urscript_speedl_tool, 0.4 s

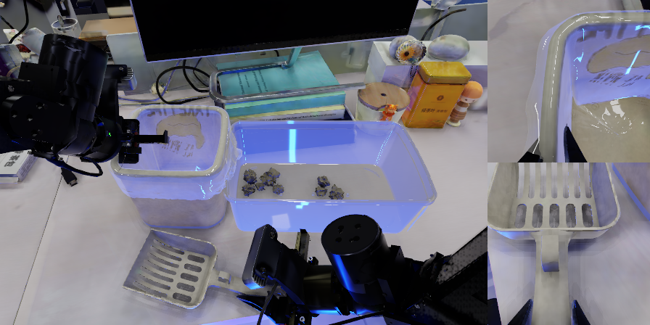R -3 452 191, -83 50 23, 26 -1 97, 21. L -192 342 374, 2 75 66, 100 0 -4, 10. Camera 473, -2 71 70, 100 2 0

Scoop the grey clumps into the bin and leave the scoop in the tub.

speedl(in_tool([0.074, 0.016, -0.201, 0.00, 0.01, 0.00]), a=5) # right
rq_move(255) # right
speedl(in_tool([-0.003, 0.001, 0.001, 0.00, -0.01, 0.00]), a=5) # left
rq_move(255) # left
